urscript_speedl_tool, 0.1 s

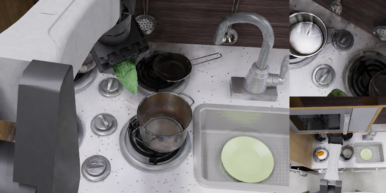R -39 500 447, -7 87 49, 90 -15 40, 35. Camera 607, 0 80 61, 100 0 0

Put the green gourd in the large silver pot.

speedl(in_tool([-0.017, 0.042, -0.100, 0.47, 0.82, -0.15]), a=5)
rq_move(172)
